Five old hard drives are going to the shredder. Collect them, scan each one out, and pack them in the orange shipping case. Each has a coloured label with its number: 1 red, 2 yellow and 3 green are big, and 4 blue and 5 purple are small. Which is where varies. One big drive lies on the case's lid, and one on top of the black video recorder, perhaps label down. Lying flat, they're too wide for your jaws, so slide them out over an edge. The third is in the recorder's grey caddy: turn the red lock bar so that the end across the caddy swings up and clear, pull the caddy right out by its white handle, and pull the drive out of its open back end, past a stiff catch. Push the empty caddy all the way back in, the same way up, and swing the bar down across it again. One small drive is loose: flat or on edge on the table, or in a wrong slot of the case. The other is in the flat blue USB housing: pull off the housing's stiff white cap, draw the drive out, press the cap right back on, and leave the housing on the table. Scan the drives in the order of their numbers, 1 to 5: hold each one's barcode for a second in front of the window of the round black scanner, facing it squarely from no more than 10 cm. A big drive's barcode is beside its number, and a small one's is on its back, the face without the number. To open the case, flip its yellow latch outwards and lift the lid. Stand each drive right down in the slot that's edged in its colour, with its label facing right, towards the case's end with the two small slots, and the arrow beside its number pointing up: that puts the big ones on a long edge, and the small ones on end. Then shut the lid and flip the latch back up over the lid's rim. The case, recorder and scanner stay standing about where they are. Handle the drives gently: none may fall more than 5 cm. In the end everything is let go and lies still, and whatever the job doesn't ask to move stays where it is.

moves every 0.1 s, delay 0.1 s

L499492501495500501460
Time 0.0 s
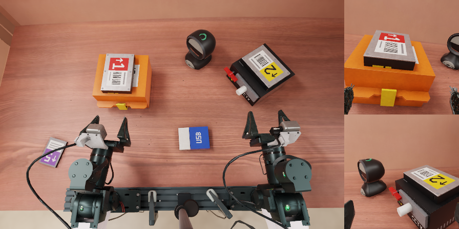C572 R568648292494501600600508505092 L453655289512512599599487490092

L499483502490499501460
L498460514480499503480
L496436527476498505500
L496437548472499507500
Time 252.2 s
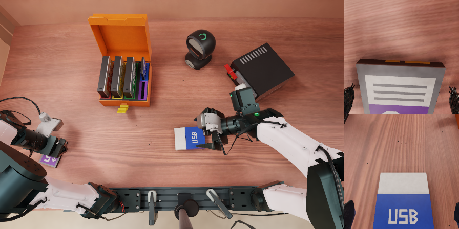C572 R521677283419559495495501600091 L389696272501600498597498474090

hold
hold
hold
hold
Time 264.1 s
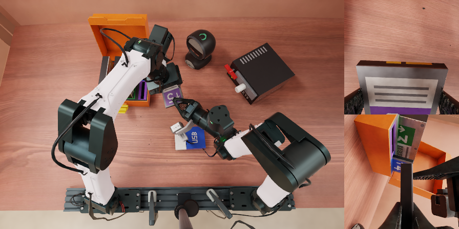C572 R502670312424517562473404492010 L498670323529595506593470523072

L500501500500500500519
hold
hold
hold
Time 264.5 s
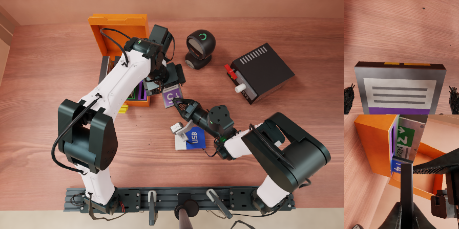C572 R501670311423517562473404492010 L498670323529595506593470523091

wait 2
L495488500501500499500
L489475500502499499500
L481454498502499498500
L475435500505499497500
R497493502496504503492 L461433498508497496500
R495487503492507507492 L451439493510496494500
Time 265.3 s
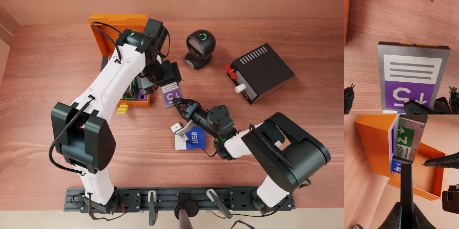C572 R502671311423519561472404494010 L491659321528596504592472526091

R489476507484515517492 L444449486512496494500
R484465513478523525492 L441457481513496493500
R483462517472530531492 L440467471512495494500
R486462519470534534492 L441473465513495494500
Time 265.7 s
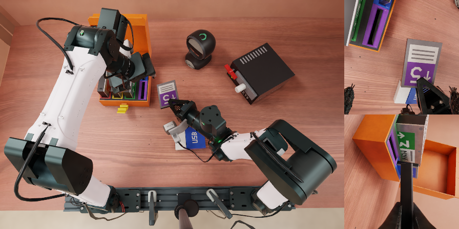C572 R496669311430526567484403520010 L470645316531593518588465532091

R489461519470537537492 L444479456515495495500
R490461519471539538492 L447482451516495496500
R490463517472540539492 L453489444517494499500
R489466516473541539492 L459496442519494500500
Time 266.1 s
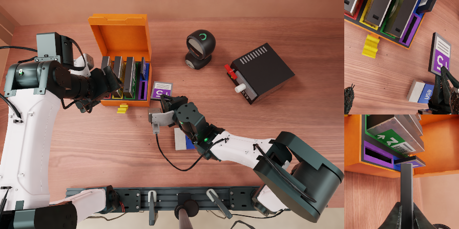C572 R490666313448537577518417552010 L450640301529589536583458537091

R489463514475542541492 L467508439519493503500
R489461513477543542492 L473515440520493505500
R488462512479544543492 L485518452516496506500
R487466511480544542492 L494516467513499506500
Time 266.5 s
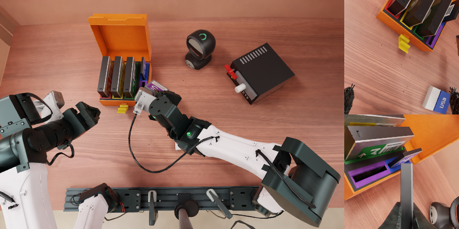C572 R485658315467548581561445557010 L438644280516581556579455542091

R486472509481544542492 L501510485509503503500
R485473508482545542492 L503506494505504501500
R484473507484545543492 L504501499504504500500
R482472507485545543492 L504502499502503499500
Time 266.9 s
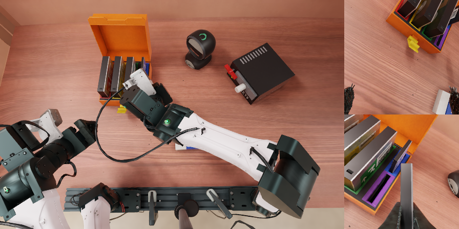C572 R480652315484561577592481534010 L437646277513578561581456539091

R484476506490538537492 L503502498502502499500
R487481505494532531492 L503502498
R492488503498521521492 L503501499
R495493502500513513492 L502500500
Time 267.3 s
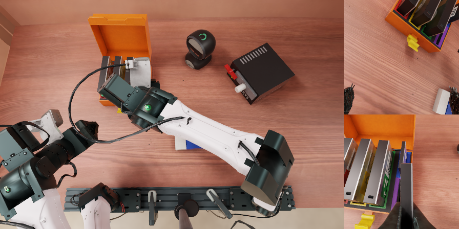C572 R476647316489567574599511504010 L438647277515578561581455538091

R497500503501508506492
R497504504502505503492
R497515507502503501492
R497523509502503501492
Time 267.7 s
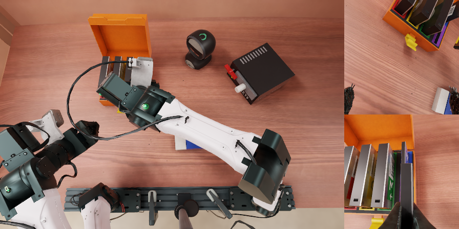C572 R474647317488566575598518500010 L438647277515577562581455537091

R501534509501503498492
R503542509500502496492
R504536508499502496492
R506528507499502496492
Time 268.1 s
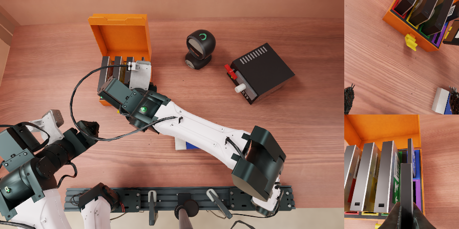C572 R472656318487565575598520500010 L438647277515577562581455537091

R506516506500502497492
R506511505501502497492
R506509504501502497492
R506509504501502497492
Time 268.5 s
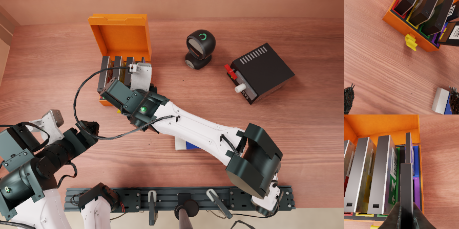C572 R472658319487566574598520499010 L438647277515577562581455537091

R506509504501502497492
R506509504501502497492
R506508503501502497492
R505505503501502497492
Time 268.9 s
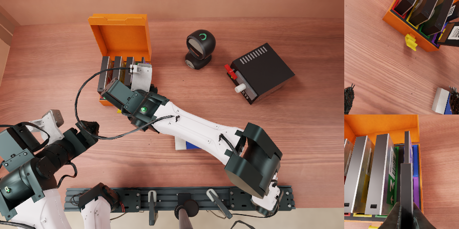C572 R473660319488566574598518499010 L438647277515577562581455537091

R504501502
R502498502
R501498501
R501498500
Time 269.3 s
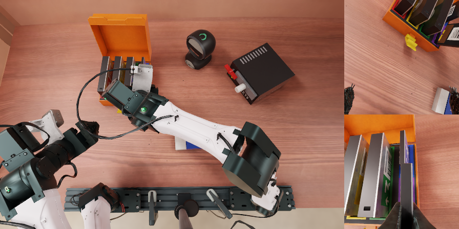C572 R473660320490565575599517498010 L438647277515577562581455537091

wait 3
R500500501
R500500502500500501492
R500502504
R500505505501500502492
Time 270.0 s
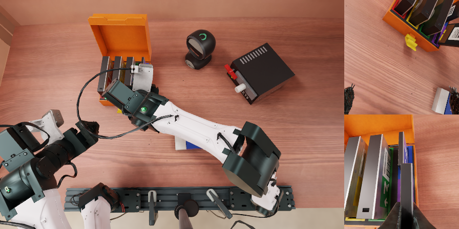C572 R474660320491565575599517497010 L438647277515577562581455537091

R500506505
R501510502
R501511502499499501492
R499510501
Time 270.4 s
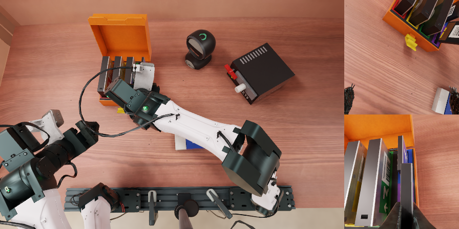C572 R474661322490563577598519497010 L438647277515577562581455537091

R499512500
R498513499
R498513498
R498513498
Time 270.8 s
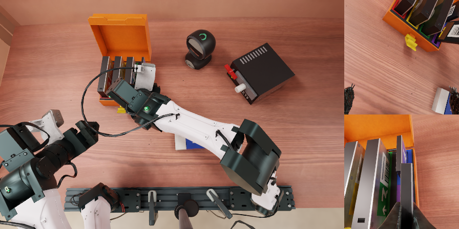C572 R474663323490563577598519497010 L438647277515577562581455537091

R498511498
R498509498
R498507498
R498507498
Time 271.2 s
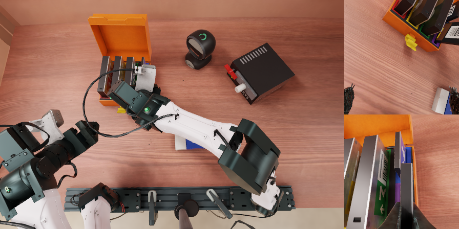C572 R474664323490563577598519497010 L438647277515577562581455537091

R498506498
R498506498
R498505498
R498504499
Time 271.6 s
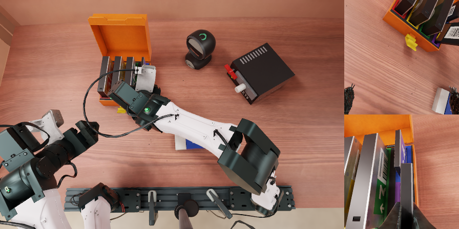C572 R474665322490564576598519497010 L438647277515577562581455537091

R499502499
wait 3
R497498499
R496496498501500500492
R494493498
R492491497501499499492
R492489498
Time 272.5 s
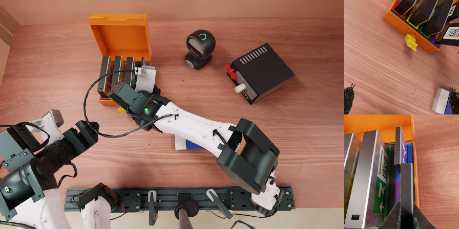C572 R474666322489564576598519498010 L438647277515577562581455537091

R491489496502500497492
R490489493502500494492
R491491496500500493492
R492492500498500494492
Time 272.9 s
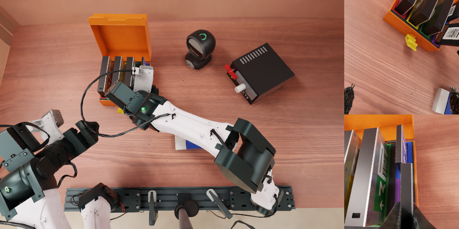C572 R473666322493566575599514498010 L438647277515577562581455537091

R493493501497500495492
R494495503496500496492
R495497503496500496492
R494499503496500497492
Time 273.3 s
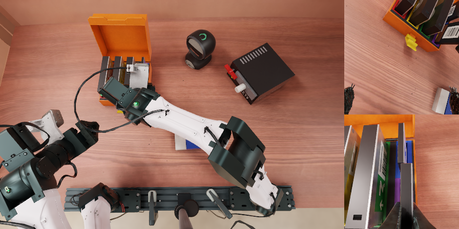C572 R472666323497569572600507497010 L438647277515577562581455537091

R493501503495499498492
R494502503495499499492
R494503504495499500492
R494503505495499500492
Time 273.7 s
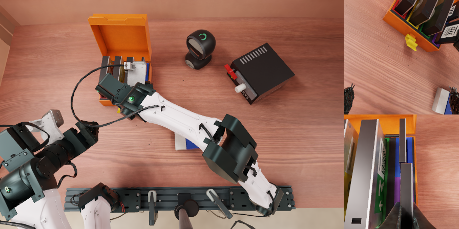C572 R471667324499573568600503497010 L438647277515577562581455537091

R494502504496499500492
R494501505496499500492
R494499505497499500492
R494497505498499500492
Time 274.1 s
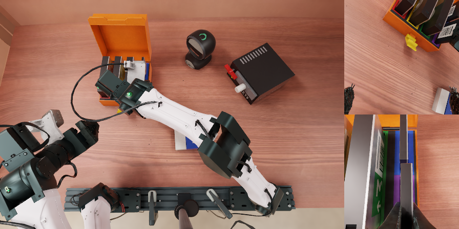C572 R470671325501577564600501498010 L438647277515577562581455537091

R495498503
R497498503500500500492
R498498502
R498500502
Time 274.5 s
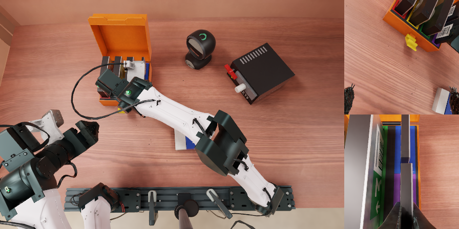C572 R470673325501578562600500498010 L438647277515577562581455537091

R499501501500500500492
R499503501
R499506501
R500508502
R499509501
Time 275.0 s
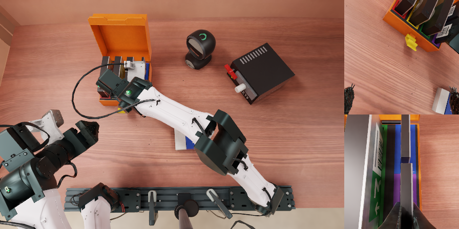C572 R470674326501578562600501498010 L438647277515577562581455537091

R499510501
R499510501
R500510501
R500509501
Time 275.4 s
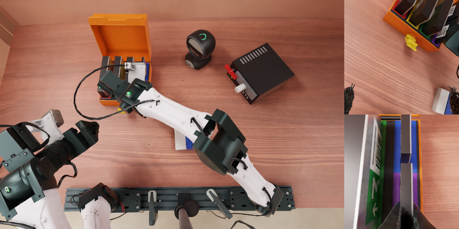C572 R470676326501578562600500498010 L438647277515577562581455537091

R500507501
R500506501
R500506501
R500506501
R500506501
R500506501
R500506501
R500506501
R500506501
R500506501500500499518 L497490507499498498460
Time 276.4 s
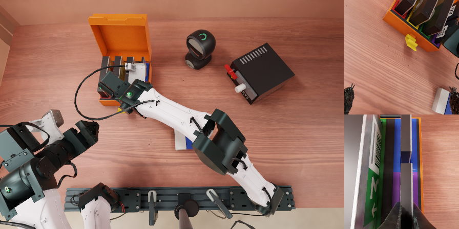C572 R470676326501578562600500498010 L438647277515577562581455537091

R500506501500500499518 L494479515498496497460
R500506501500500499513 L488462531497491495477
R502505500 L484452543496487493494
R497482496501500501500 L482452553495483490500
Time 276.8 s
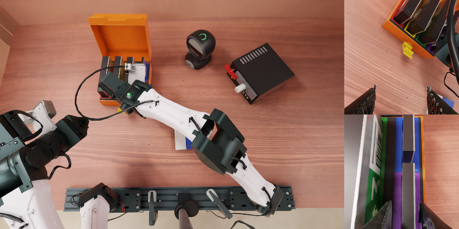C572 R470678326501578562600500498026 L434638285515578561577452543047

R492459493503500503500 L482456557495480489500
R493435489503498505524 L485464559495478489500
R493414489504497509524 L487470560495476489500
R510415490502492511512 L491477564495476489500
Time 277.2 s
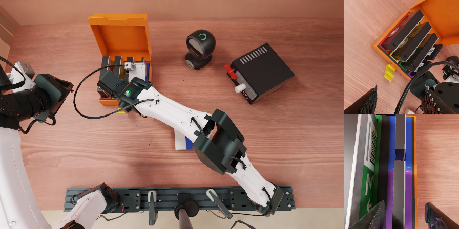C572 R473673324505580559600495498050 L428626306513580558561448559047

R522417494500486515500 L494481568496476489500
R542425489501477516500 L500487571496476489500
R557437487502471516500 L504492572497475488500
R561452472507464514500 L510500571498475488500
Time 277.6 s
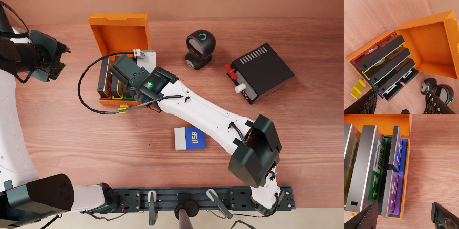C572 R485653323483579559598512513050 L427622331510581557541444572047

R555460460512460514500 L514505570498475488500
R549472446518457511500 L520512567498475489500
R544481439522457509500 L523517565499475489500
R538493433528459506500 L521517549499479491500
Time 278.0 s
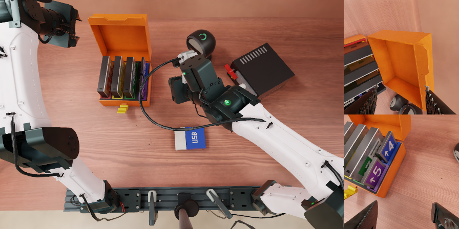C572 R508646313452564561586520547050 L432626354507581558517442579047

R532500431532460505500 L517514535500483493500
R519503441528467502500 L509506518500488496500
R510503453522473501500 L504499509501493498500
R499497471515481501500 L503497504501496500500
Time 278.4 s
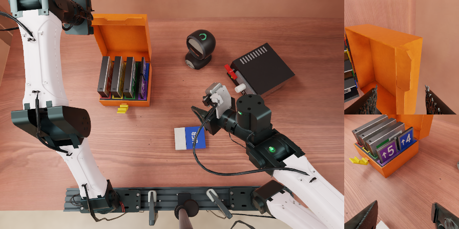C572 R520650296432544559568506573050 L436630363504581558502442581047

R496493482509488501500 L503499503
R494489490505492501500 L504500502
R496489493504495502500 L504500502
R496489494503496502500 L504500502
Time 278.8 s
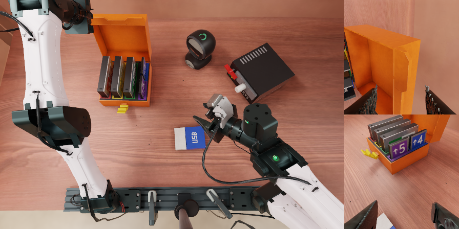C572 R520650293428542555562502579050 L436630363503581558501442581047

R497490494502496502500 L503500502
R497491496502497502500
R498494497 L500502500
R499496499
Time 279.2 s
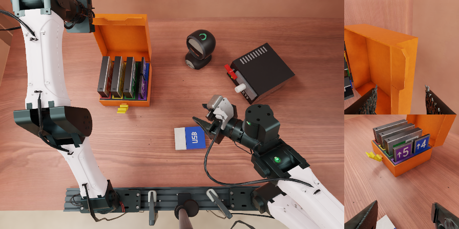C572 R520649292426539554559501581050 L436629363502581559502441581047

R500497500
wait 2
R500498501
R500498501
R500498501
R500498501
R500498501
R500498501
R500498501
R500498501
R500498501
R500498501
R500498501
hold
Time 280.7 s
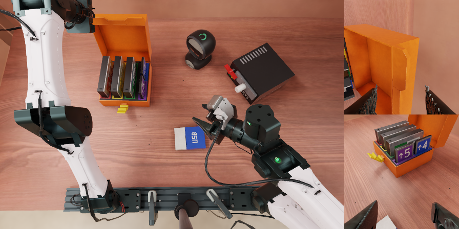C572 R519648292425539554559501581050 L436629363502581559501441581047

hold
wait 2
L501504500
L501508501499500500500
L501514503
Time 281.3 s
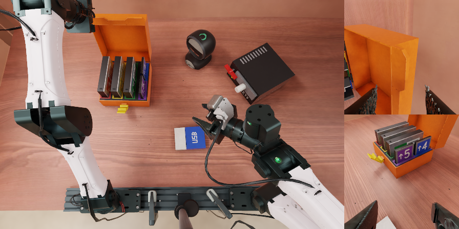C572 R519648292425539554559501581050 L436630364502581559501441581047

L502516505
L502524507498499501500
L502528506497499501500
L502527505496499501500
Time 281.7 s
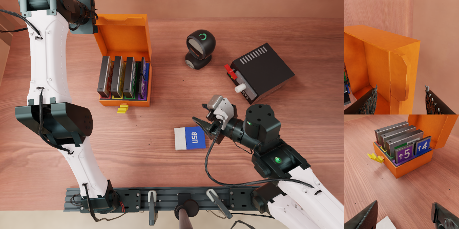C572 R519648292425539554559501581050 L437635367502581559502441581047

L500521502497499501500
L499520503
L499520503497499502500
L500517502498499502500
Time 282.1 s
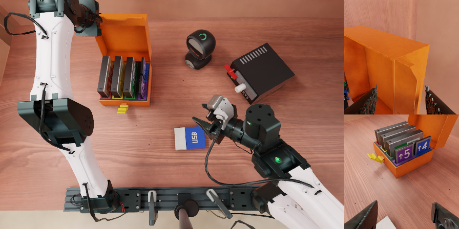C572 R519648292425539554559501581050 L437640368501582558502442582047

L500516503
L500516501
L499510502
L499506504500499501500
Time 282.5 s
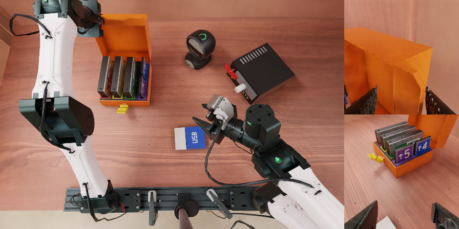C572 R519648292425539554559501581050 L437642369501581558502442581047

L499504504
L499500502
hold
hold
